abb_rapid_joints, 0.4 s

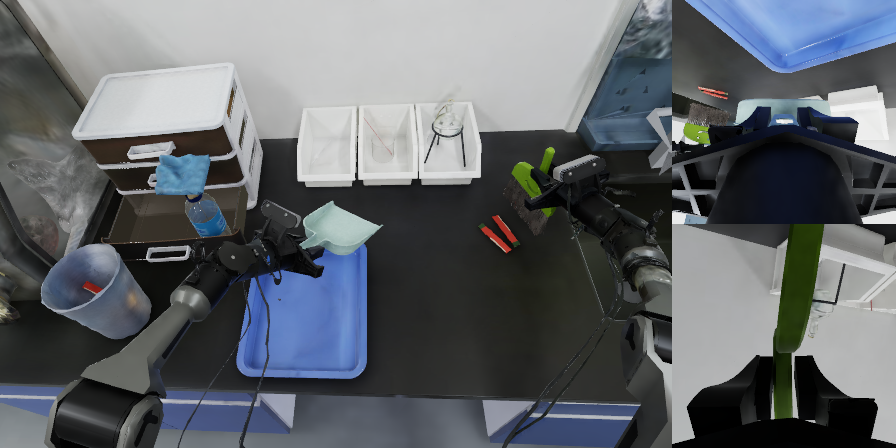R joints -16 123 -89 -76 -37 55, 597 -338 199, 91 34 -24, -37 92 -13, 16. L joints -10 95 -64 -51 28 58, 422 137 176, 59 -47 -65, 55 83 -10, 26. Camera -8 -4 852, 58 11 -81, 7 -99 -9
T_ROB_R: MoveAbsJ [-16.2,122.9,-89.4,-75.8,-36.5,55.0], vmax, fine, tool0;
T_ROB_R: g_MoveTo 16.0;
T_ROB_L: MoveAbsJ [-10.5,95.2,-64.4,-50.5,28.0,58.2], vmax, fine, tool0;
T_ROB_L: g_MoveTo 25.9;

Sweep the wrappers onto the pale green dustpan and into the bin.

T_ROB_R: g_MoveTo 10.2;
T_ROB_L: MoveAbsJ [-15.4,103.3,-71.3,-62.9,28.8,71.7], vmax, fine, tool0;
T_ROB_L: g_MoveTo 0.0;
